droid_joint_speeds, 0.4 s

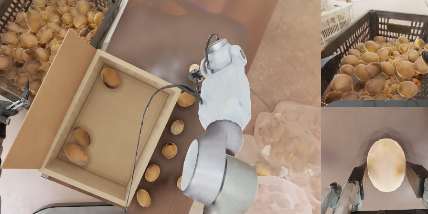R joints -134 -73 22 58 -57 25 39, 582 -409 20, 5 2 -100, -51 86 -1, 48. L joints 77 -78 -31 -114 -11 24 6, 543 207 103, 95 -16 -27, -16 -99 0, 101. Camera 437 -155 1000, 2 -12 -99, 0 -99 12

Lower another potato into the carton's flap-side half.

[0.24, -0.02, -0.06, 0.12, -0.06, 0.07, 0.10, 0.65, 0.00, 0.00, 0.00, 0.00, 0.00, 0.00, 0.00, 0.00]
